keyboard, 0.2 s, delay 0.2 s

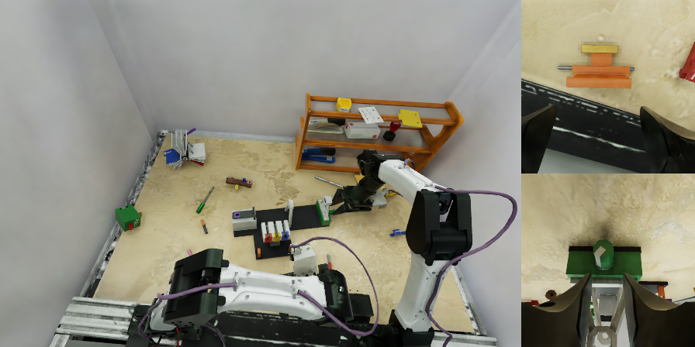R 276 764 447, -24 97 -1, 12 2 -99, 32. L 115 727 154, -11 86 49, 97 0 22, 88. Camera 819, 1 79 62, 100 -2 0

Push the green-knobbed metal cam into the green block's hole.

R> f2 s7 i7 j1
